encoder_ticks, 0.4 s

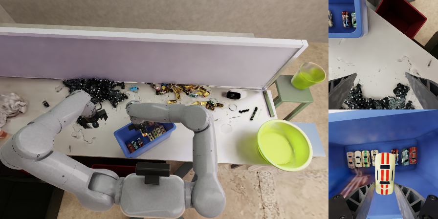R joints 16 -92 -27 -83 0 -37 59, 355 109 198, 2 1 -100, -49 87 0, 30. L joints 112 51 -84 -106 -12 -36 -40, 351 357 261, 0 0 -100, -57 82 0, 82. Camera -13 -34 1224, 44 1 -90, 5 -100 1
2232,997,1746,1101,2047,1622,2717,30,3326,2633,1087,841,1909,1639,1589,82

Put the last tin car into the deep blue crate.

2054,938,1667,1210,1842,1613,2593,0,3326,2633,1087,841,1909,1639,1589,83
